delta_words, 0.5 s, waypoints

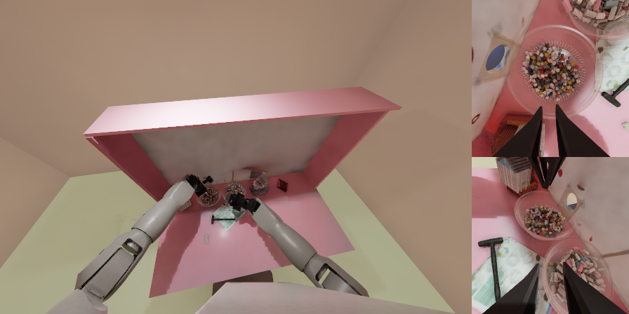R -43 849 367, -69 58 43, 32 -29 90, 31. L -232 859 428, 13 97 18, 62 7 -78, 17. Base. Camera 1003, 0 75 66, 100 0 0

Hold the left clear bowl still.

R left 68 down 22 near 12 tipaway 1 ccw 12 tipright 1 close 1 L left 12 down 22 near 1 tipnear 6 cw 7 tipleft 3 open 1 B500500500
